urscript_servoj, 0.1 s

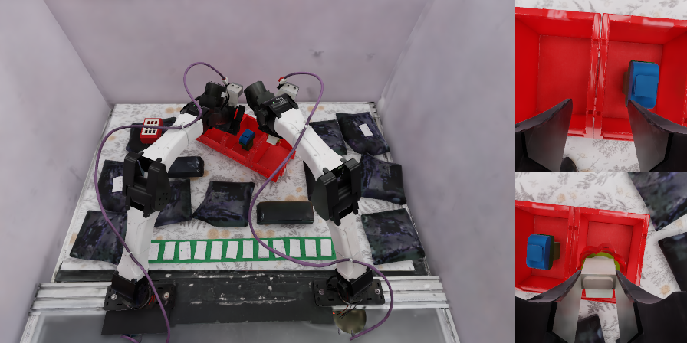R joints 30 126 127 -62 33 49, 477 -107 183, 62 -27 -73, -44 -89 -5, 31. L joints -25 135 123 -33 3 3, 551 48 123, 63 -34 -70, -47 -88 1, 60. Camera -126 -34 912, 52 -1 -85, -2 -100 0
servoj([0.5297, 2.2014, 2.2092, -1.0799, 0.5711, 0.8607]) # right
rq_move(167) # right
servoj([-0.4288, 2.3559, 2.1509, -0.5739, 0.0544, 0.0448]) # left
rq_move(86) # left

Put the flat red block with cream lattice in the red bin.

servoj([0.5568, 2.3060, 2.3055, -1.2005, 0.6839, 0.9974]) # right
rq_move(197) # right
servoj([-0.2621, 2.2623, 2.0597, -0.5645, 0.0675, 0.0527]) # left
rq_move(1) # left
